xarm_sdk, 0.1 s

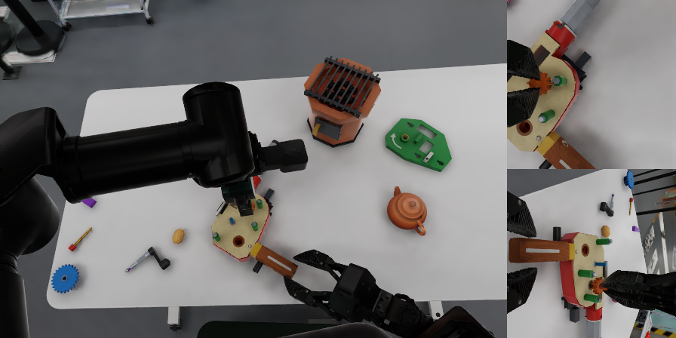R 296 -9 60, 43 75 -50, 87 -50 0, 39. L 428 90 85, 0 -1 -100, -98 -19 0, 11. Camera 155 -3 854, 42 9 -90, 3 -100 -9
right.set_servo_cartesian([296.5, -8.8, 59.7, 179.9, -60.2, 60.3])
right.set_gripper_position(346)
left.set_servo_cartesian([427.8, 89.5, 84.7, 179.9, -0.4, -79.0])
left.set_gripper_position(101)

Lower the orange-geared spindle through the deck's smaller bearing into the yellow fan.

right.set_servo_cartesian([296.6, -8.9, 59.7, 179.9, -60.2, 60.3])
right.set_gripper_position(352)
left.set_servo_cartesian([428.7, 89.7, 77.5, 180.1, -0.3, -79.0])
left.set_gripper_position(0)
